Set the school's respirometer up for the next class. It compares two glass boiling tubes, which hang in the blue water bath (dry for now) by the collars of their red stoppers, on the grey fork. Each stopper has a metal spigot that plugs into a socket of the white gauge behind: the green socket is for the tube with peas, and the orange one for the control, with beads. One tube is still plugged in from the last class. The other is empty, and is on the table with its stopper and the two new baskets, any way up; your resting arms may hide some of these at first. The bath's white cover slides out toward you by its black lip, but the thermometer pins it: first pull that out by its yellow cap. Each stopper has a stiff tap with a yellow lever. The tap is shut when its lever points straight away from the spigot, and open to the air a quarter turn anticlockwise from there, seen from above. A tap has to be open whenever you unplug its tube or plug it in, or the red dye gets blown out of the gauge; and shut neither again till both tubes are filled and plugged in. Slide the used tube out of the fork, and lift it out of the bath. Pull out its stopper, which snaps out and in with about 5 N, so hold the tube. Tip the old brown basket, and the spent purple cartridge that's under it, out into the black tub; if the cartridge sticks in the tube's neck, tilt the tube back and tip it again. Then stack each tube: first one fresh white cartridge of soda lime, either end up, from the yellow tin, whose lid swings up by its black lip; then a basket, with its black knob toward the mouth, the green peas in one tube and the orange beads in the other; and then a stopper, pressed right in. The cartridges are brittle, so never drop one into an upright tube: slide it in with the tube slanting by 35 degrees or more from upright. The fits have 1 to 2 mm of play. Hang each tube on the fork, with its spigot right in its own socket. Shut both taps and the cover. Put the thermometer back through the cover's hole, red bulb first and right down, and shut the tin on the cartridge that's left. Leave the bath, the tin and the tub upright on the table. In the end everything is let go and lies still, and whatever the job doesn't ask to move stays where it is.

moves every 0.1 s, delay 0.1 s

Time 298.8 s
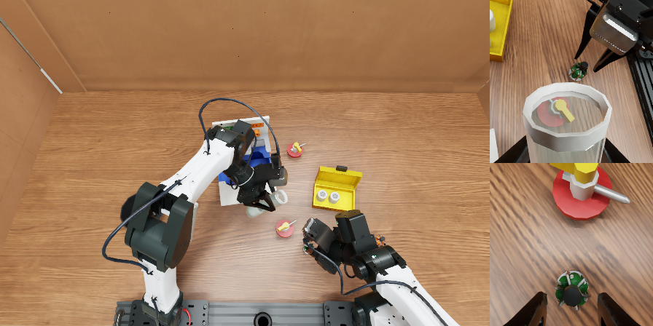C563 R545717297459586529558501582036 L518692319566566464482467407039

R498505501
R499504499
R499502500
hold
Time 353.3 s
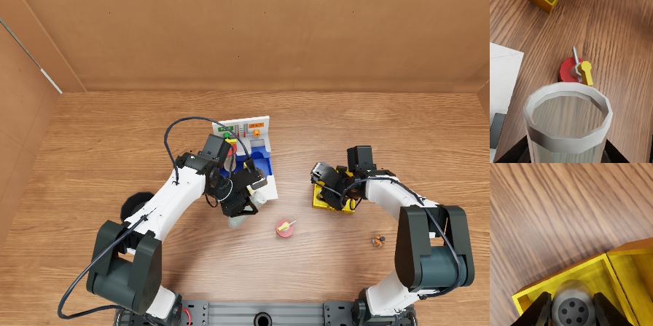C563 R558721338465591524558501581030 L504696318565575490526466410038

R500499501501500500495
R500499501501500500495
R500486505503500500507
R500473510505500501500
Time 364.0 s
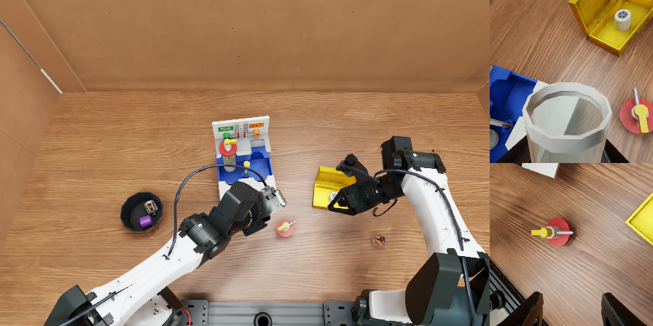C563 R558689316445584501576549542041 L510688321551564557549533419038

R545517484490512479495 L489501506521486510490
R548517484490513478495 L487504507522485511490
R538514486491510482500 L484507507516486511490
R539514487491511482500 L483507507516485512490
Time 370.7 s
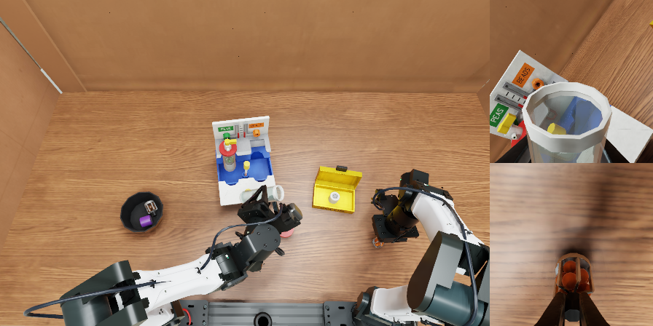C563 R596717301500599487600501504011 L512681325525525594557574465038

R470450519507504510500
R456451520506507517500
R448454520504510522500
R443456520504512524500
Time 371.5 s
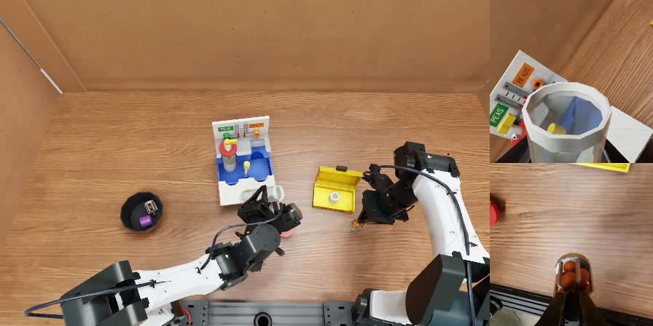C563 R573691308469594489595530493011 L512681325525525594557574465038

R437451516501513528500
R437447514501513529500
R437444512501512529500
R438442510501511530500
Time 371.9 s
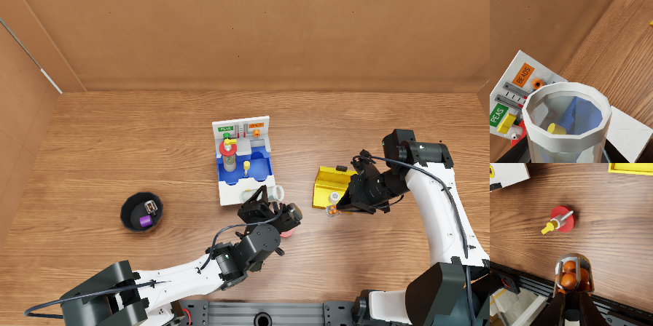C563 R556680313447585495584551484011 L512681325525525594557574465038

R442449507499510527500
R449457504498509524500
R458464501496508521500
R467469499496506517500
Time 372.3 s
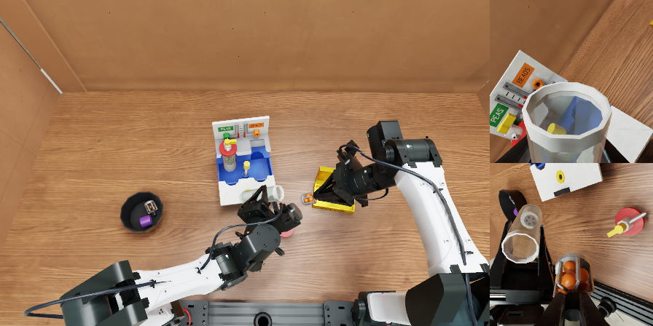C563 R541671316431572499570567477011 L512681325525525594557574465038

R473477498496505513500
R476484498497503510500
R480488496497502508500
R483491494497502507500
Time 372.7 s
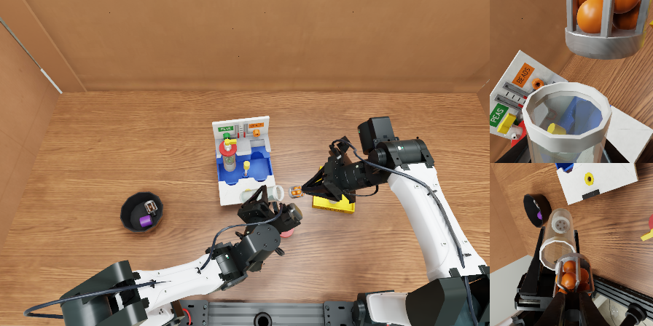C563 R534668318425566502563573472011 L512681325525525594557574465038

R484491495498501507500
R487493495499501506500
R489494496500500505500
R492494496500500504500
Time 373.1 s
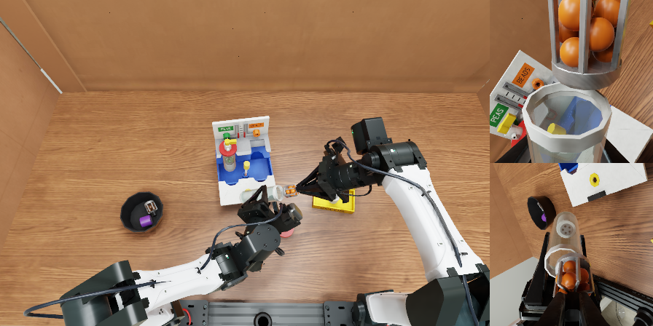C563 R532670319424565503561573470011 L512681325525525594557574465038

R492492495500500504500
R493492495501499504500
R493492494501499504500
R494491494501499504500
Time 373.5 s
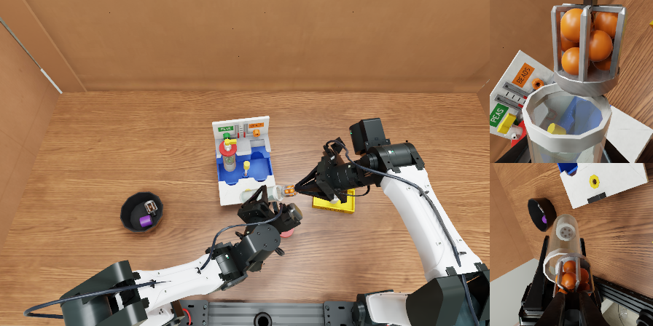C563 R531670320424564503560573469011 L512681325525525594557574465038

R494490494501499504500
R494490494501499504500
R494491495501499504500
R496494496500499503500
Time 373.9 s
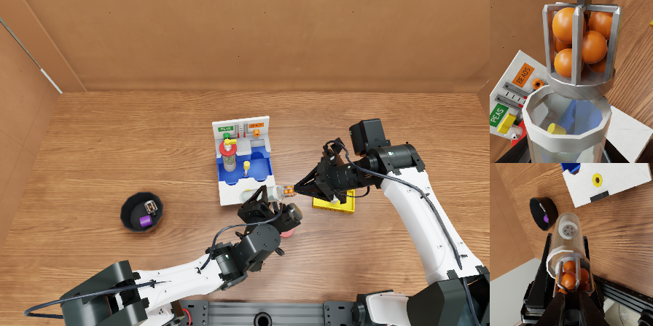C563 R530669319423563503560574470011 L512681325525525594557574465038

R498497498
hold
hold
hold
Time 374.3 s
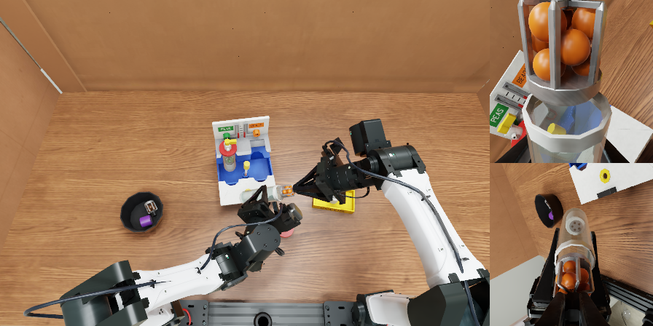C563 R530668319421562503558576470011 L512681325525525594557574465038

hold
R499502499
R498504499
R496506499
R495506500
R496504500
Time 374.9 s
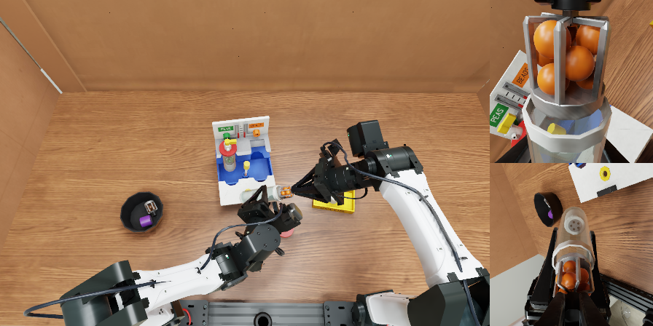C563 R528669318421561502558576470011 L512681325525525594557574465038

R498503501
R499502501
R500502501
hold
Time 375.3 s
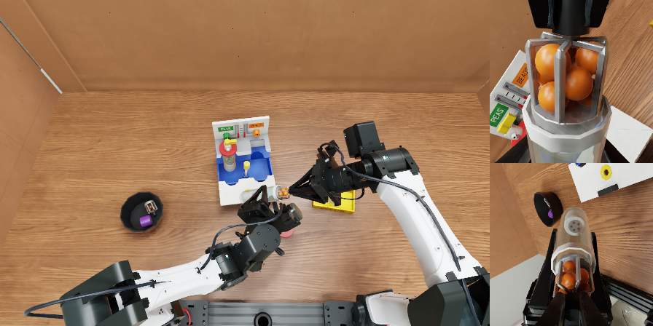C563 R527670318421561502558576470011 L512681325525525594557574465038

hold
hold
R497506502500500499490
R493511504499500498490
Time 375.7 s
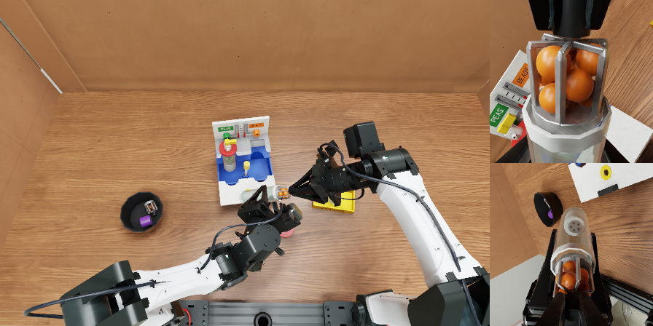C563 R527670318421561502558576470011 L512681325525525594557574465038

R490515504
R489517504497501498490
R492515503496501498490
R496513502495501498490
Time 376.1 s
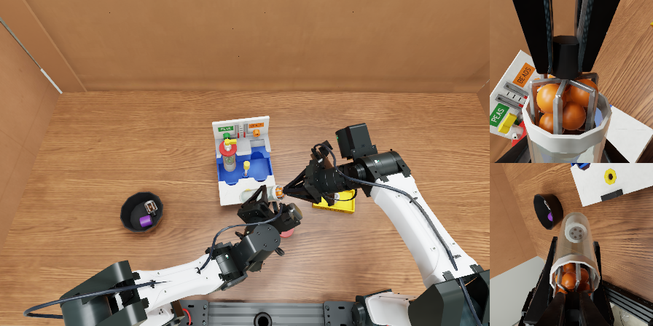C563 R524672319421561503558576472011 L512681325525525594557574465038

R498510503496501498522
R499510503497501499522
R499510503497501499516
R500510502497501498500
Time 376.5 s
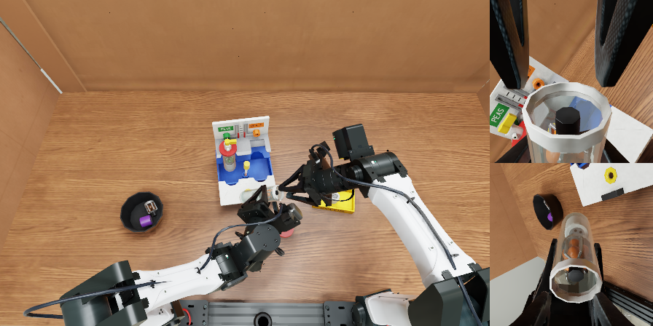C563 R523673319421561503558576471031 L512681325525525594557574465038

R501508502497501498500
R501507503
R508494504501501500500 L498497500
R515480505505501501500 L496493500500500498490
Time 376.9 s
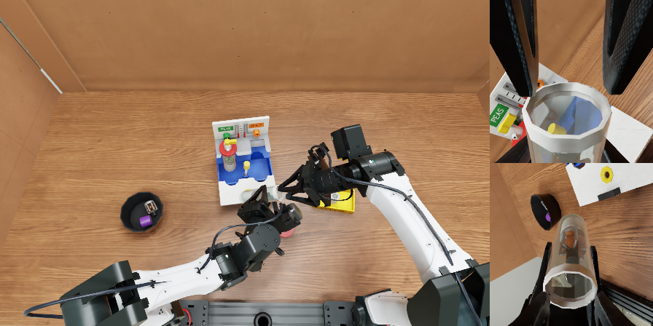C563 R523675319421562501558575468032 L512681325525525594557574465038

R517480501504502497500 L487484500500499495490
R515482500505501493500 L478478500500499493490
R511501499502502488508 L472477505502498489490
R509517501500503484508 L472480508503499486490
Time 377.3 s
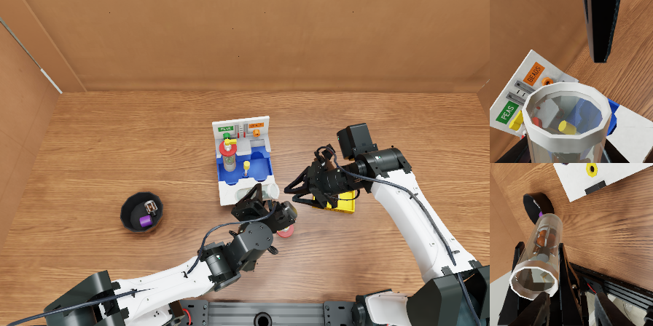C563 R527674317424565499561570463034 L507676325526523594560572466038

R507517502500503486500 L482491507501501490490
R505523499497505484507 L494509504500502490490
R506530498495507481507 L503523502499503487490
R506536497494508477509 L508534492498503488490
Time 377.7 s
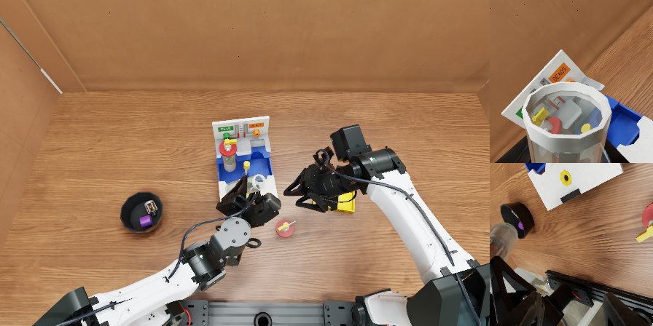C563 R528679316434575499570560461045 L501672327527515595571564470038

R507537498493509475506 L510536483496502490490
R509537499494510475508 L509524482497501494490
R510537499494510475506 L505513486498499496490
R510534501495511474509 L498505495499497498490
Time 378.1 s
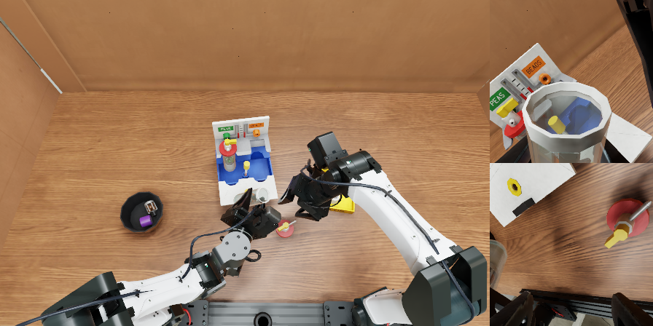C563 R527690314452588494579540453056 L505681322533514593574557465038

R508532503496511473507 L496504499500497499490
R509529503498510477509 L496503500500497499490
R509522504500508482507 L497504500
R509516504501507486500 L498505500
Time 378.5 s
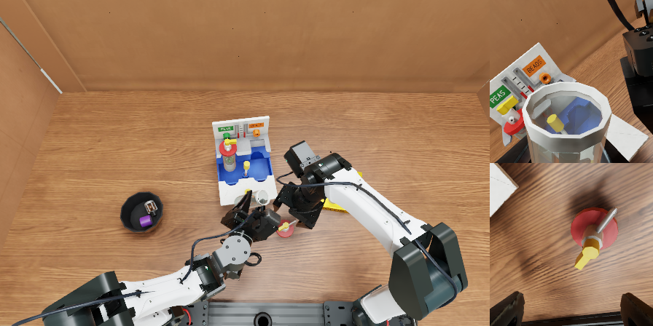C563 R528701312473596489582517446068 L504681321532513594576556466038

R508515503501505489500 L499504500
R507514502500504491500 L499503500
R507512501500503492500
R506510501500502493500
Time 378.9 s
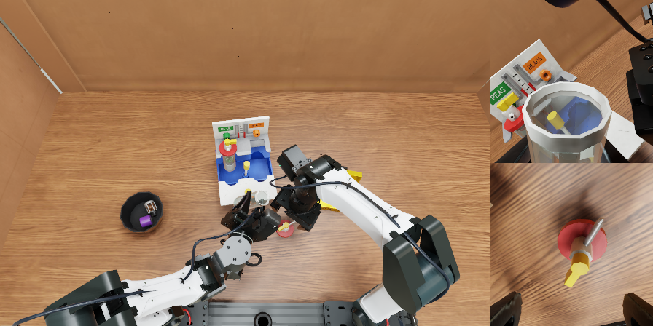C563 R529705311482598488581508442070 L504682321531514594576556467038

R504509502501502494500
R503510502502502495500
R503511501503502496500
R504509501502501496500
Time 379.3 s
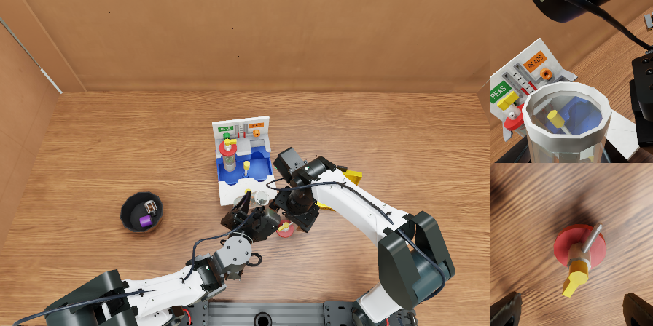C563 R528708311484598489581506441070 L504682321530514594577555467038

R505505501501501496500
R505503502501501497500
R504502502501501497500
R504502502501501497500
R504502503502500497500
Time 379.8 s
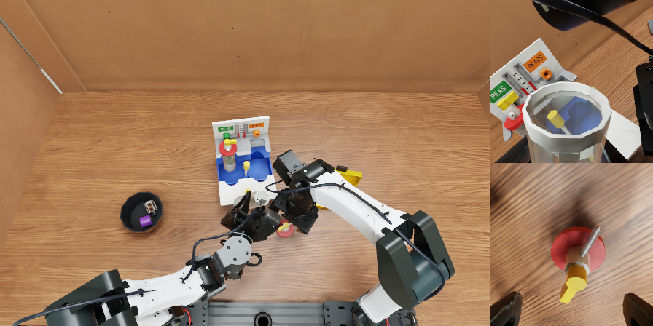C563 R528709311485598489580505440070 L504682321530514594577555467038

R503502502
R502501501
hold
hold
